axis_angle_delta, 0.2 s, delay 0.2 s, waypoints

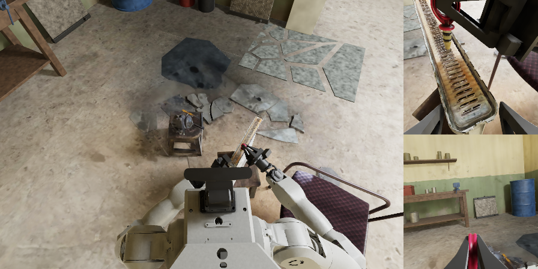R 475 -181 447, 66 67 33, 74 -67 -10, 7. L 402 -114 382, 49 -76 -41, -84 -54 0, 57. Camera -85 43 1460, 53 -1 -85, -3 -100 -1

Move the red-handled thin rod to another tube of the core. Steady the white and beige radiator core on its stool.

right position: 0.0 0.0 -0.6; rotation: -0.13 -0.95 0.28 0.6; gripper: 0.0
left position: 0.0 0.0 0.0; rotation: 0.06 0.29 -0.95 0.2; gripper: 4.9
